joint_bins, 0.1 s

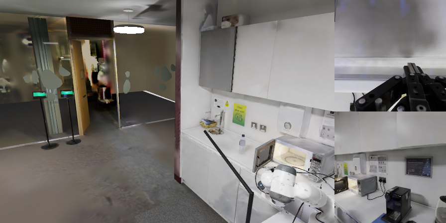R joints -8 -58 106 -160 -19 165 120, 357 -218 -38, -1 -87 -49, 100 -1 -1, 0. Camera -409 1308 1060, 84 -47 -27, -49 -87 0

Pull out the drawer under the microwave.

128 127 128 128 129 129 127 1
